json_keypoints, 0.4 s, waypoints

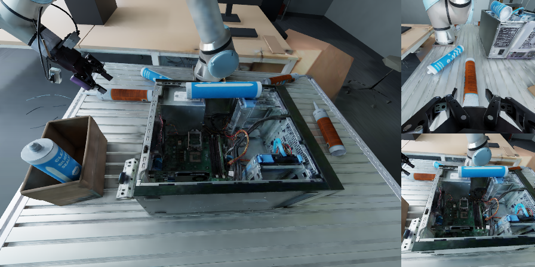R 197 -421 69, -1 64 -77, 100 1 0, 76. Camera 737 -123 486, -60 11 -80, 5 99 10
{"arm": {"points": [198.2, -498.2, 160.6, 148.8, -421.5, 68.9, 245.2, -420.4, 68.6]}}

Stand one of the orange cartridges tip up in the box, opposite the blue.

{"arm": {"points": [197.3, -497.9, 116.9, 147.9, -421.2, 25.2, 244.3, -420.1, 24.9]}}
